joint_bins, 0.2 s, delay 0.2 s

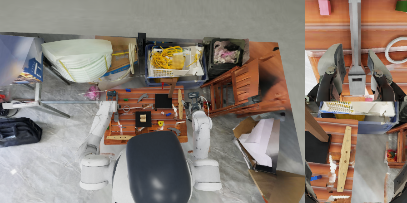R joints -101 -77 95 -127 -78 -5 64, 454 -252 217, 81 10 -57, 14 -99 4, 126. L joints 80 -65 -70 -86 59 18 -72, 427 298 32, 26 1 -96, 7 -100 0, 33. Camera 73 3 1325, 30 1 -95, 4 -100 0

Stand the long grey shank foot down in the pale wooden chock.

128 128 128 128 128 128 128 255 127 127 128 131 128 127 130 66
